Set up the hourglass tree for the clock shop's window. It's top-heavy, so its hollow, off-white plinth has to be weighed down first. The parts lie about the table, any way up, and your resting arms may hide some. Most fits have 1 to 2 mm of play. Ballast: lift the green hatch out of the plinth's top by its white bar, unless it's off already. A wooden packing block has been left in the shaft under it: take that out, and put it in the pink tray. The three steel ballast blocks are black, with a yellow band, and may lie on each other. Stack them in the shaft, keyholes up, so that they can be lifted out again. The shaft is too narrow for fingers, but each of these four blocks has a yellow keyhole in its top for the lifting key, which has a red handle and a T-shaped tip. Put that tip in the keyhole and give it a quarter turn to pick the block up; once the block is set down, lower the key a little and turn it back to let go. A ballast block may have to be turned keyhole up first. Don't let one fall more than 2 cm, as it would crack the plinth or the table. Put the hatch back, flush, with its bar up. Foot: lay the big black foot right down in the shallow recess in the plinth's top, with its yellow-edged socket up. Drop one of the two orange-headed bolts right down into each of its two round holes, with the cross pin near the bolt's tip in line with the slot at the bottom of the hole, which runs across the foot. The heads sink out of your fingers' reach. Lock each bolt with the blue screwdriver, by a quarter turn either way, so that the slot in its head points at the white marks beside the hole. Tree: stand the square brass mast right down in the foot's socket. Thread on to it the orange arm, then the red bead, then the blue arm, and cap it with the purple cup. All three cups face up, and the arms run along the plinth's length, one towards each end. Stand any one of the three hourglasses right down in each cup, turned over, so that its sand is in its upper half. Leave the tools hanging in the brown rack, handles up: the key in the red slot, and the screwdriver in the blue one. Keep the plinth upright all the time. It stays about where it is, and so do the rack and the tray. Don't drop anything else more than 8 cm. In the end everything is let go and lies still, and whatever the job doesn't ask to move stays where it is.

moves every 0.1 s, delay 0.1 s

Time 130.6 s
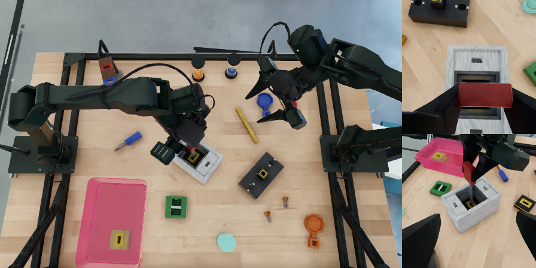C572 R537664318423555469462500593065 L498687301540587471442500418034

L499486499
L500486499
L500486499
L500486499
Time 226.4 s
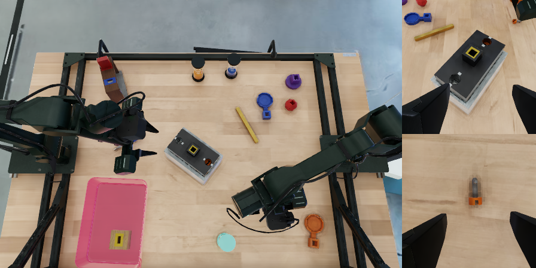C572 R557719263513597479401510486054 L475675300571570498499499400055

R502513501483501499492
R502512501483501499500
R502512498489501500500
R503513495496500500500
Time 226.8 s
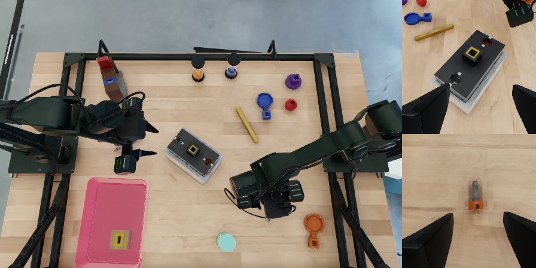C572 R557724264513590458401508487043 L475675300571570498499499400055

R502513493
R502513494
R502508497
R501505498
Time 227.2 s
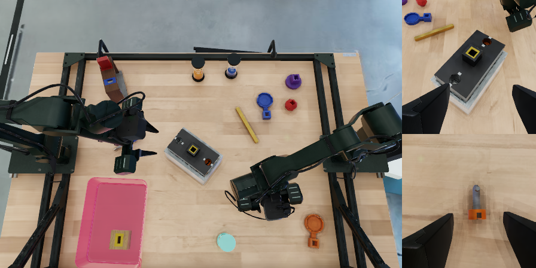C572 R558729261513589456401508486043 L475675300571570498499499400055

R501504498
R501505498
R501505498
R501503499
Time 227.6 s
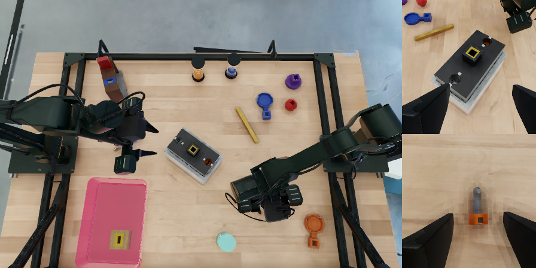C572 R558731261513589456401508486043 L475675300571570498499499400055

hold
R501501500500500500460
R500500500500500500460
R500500500500500500470
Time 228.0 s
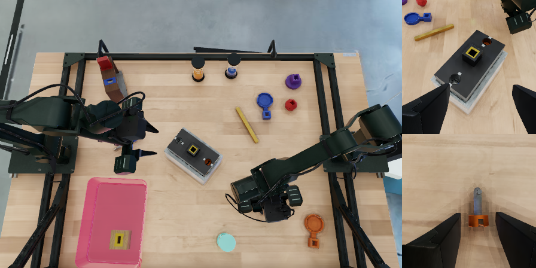C572 R558732261513589456401508486023 L475675300571570498499499400055

R500500500500500500484
R500500500500500500484
R500500500500500500484
R500495500
R500490500
R501487500
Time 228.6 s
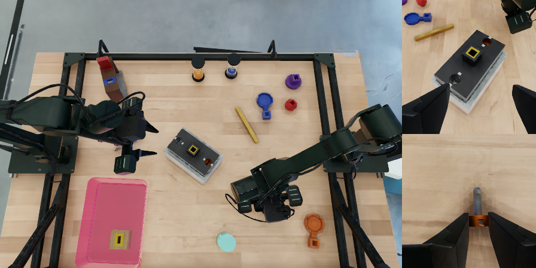C572 R558731260513589456401508486016 L475675300571570498499499400055

R501487500
R500487499
R500487500
R500487500
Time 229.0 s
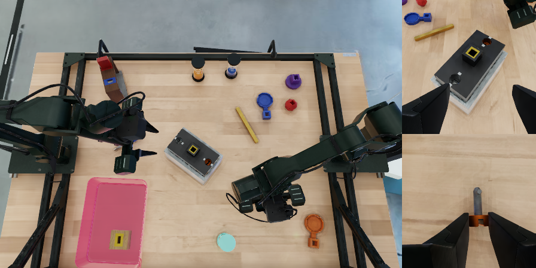C572 R559726260513589456401508486016 L475675300571570498499499400055

R500487500
R500492499
R500497500
hold
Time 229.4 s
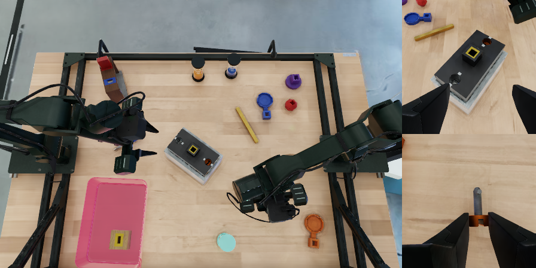C572 R559722260513589456401508486016 L475675300571570498499499400055

hold
L500502500501499499500
L501506500502496498500
L500510499503493497500
L499513499503489495500
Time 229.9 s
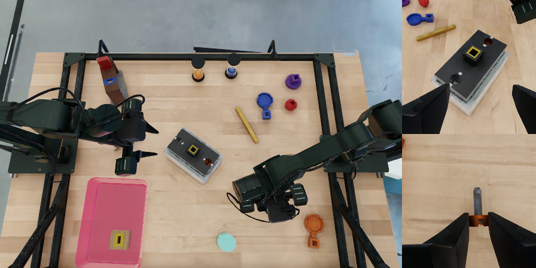C572 R559722260513589456401508486016 L475677299572569502502501400055

L497514499503487492500
L495513499503485489500
L492513499502485488500
L490511499501485487500
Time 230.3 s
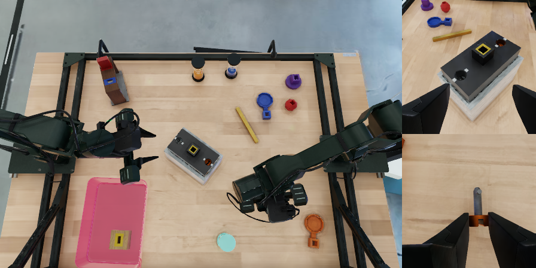C572 R559722260513589456401508486016 L473682298578559519520505402055

L488509500500486487500
L488506500500488488500
L490505501499491490500
L493503501499495494500
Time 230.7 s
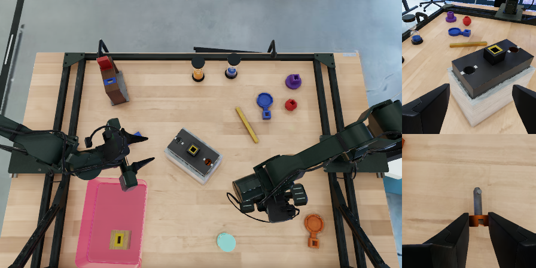C572 R559722260513589456401508486016 L469685298583545534538501407055

L497501501499498497500
hold
hold
hold
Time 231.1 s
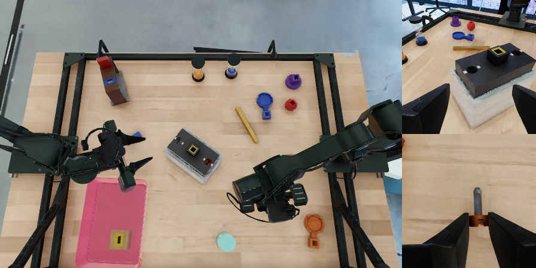C572 R559722260513589456401508486016 L468686298584542536540498408055

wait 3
R499500499500501500490
R497498499500504499490
R494496498499507498490
R490493497498511498490
R487491497497514497490
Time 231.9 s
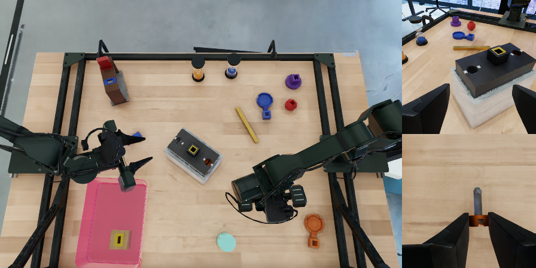C572 R557721260512589455401509491016 L468686298583542536540498409055

R485489496496517496490
R483487495496520494490
R481486495495521493490
R479484495494522493490
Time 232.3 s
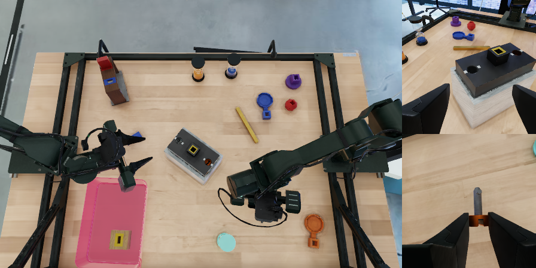C572 R551716258505586449403516517016 L468686298583542536540498409055

R479483496493523492490
R478481496492524492490
R478480497492525491490
R478478498491524490490
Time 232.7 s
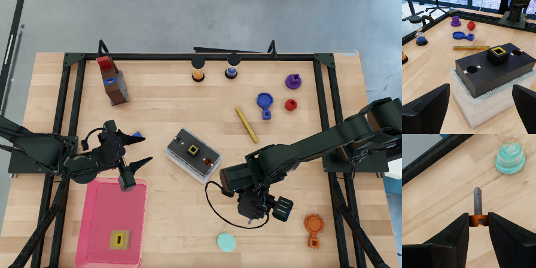C572 R542709256496581441415529545016 L468686298583542536540498409055

R479477498490523490490
R479477499490522490490
R480478499490521489490
R482479500490519490490
